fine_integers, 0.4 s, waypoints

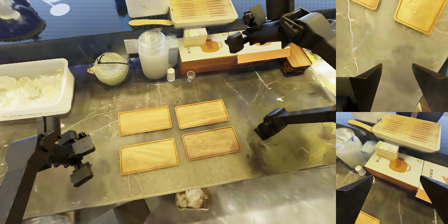R 349 -395 283, 75 -1 -66, 1 -100 3, 86. L 263 321 106, 0 -14 -99, -100 -3 0, 56. Camera 23 105 732, 37 -21 -91, -51 -86 0
34880,-39542,28290,28429,344,12941,8568,26308,32053,10597,21857,-21129,1480,5566

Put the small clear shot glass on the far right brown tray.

39782,-32365,16728,29662,-469,10683,8568,26310,32042,10587,21864,-21094,1443,5582
